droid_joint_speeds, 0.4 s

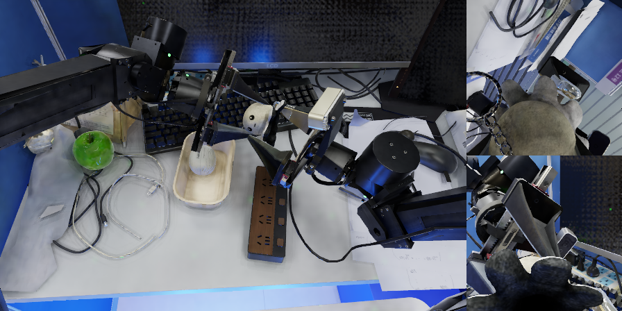R joints 23 84 21 74 -30 7, 316 -81 210, 59 79 14, 80 -59 -6, 87. L joints -30 109 90 -29 60 -77, 329 -61 213, -17 -92 -36, 49 -39 78, 52. Camera -39 4 602, 60 -4 -80, -7 -100 0

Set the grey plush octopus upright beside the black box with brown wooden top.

[-0.01, 0.00, -0.02, 0.01, -0.01, 0.00, 0.00, 0.00, 0.00, -0.01, 0.00, 0.01, 0.02, 0.87]
